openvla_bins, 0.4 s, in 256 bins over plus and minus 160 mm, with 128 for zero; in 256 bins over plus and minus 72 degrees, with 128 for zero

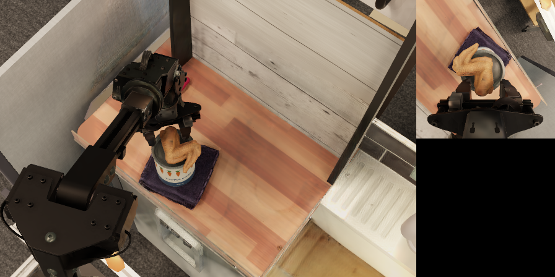R -60 -10 856, -1 46 89, -97 21 -13, 38. Camera 887, 0 -42 -91

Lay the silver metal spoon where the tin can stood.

115 81 164 129 154 181 195
